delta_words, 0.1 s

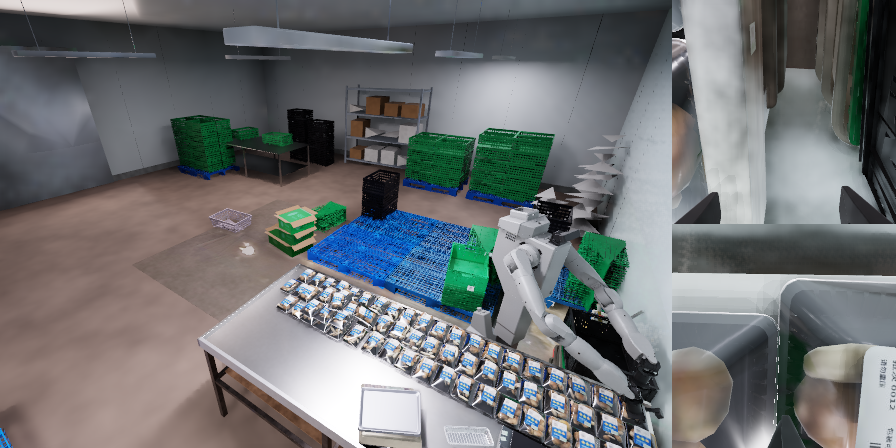R 1571 1669 1003, 40 89 -21, -53 3 -85, 0. L 1699 1667 1183, -2 100 -2, 54 3 84, 53. Base. Camera 1727, 0 45 89, 100 0 0

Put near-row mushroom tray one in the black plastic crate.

R right 1 tipaway 0 L down 1 tipaway 0 open 1
